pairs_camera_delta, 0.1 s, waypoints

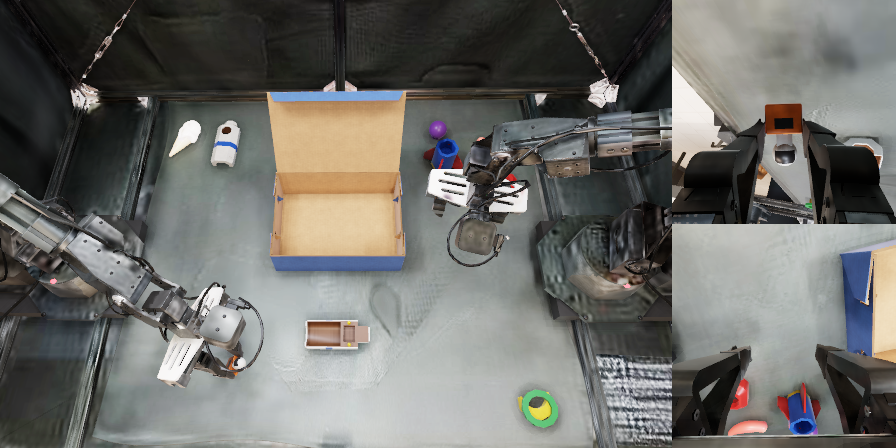R 215 -15 796, -2 42 91, -97 -22 8, 56. L -166 225 738, 50 65 58, 29 -75 60, 27. Camera 828, -2 -43 -90

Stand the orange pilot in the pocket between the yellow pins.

R: position x=+15 y=-15 z=+9 rotation rx=-0.3 ry=+4.0 rz=+9.9 grip=-1 | L: position x=+49 y=-14 z=+6 rotation rx=-0.4 ry=+2.8 rz=-5.2 grip=-16
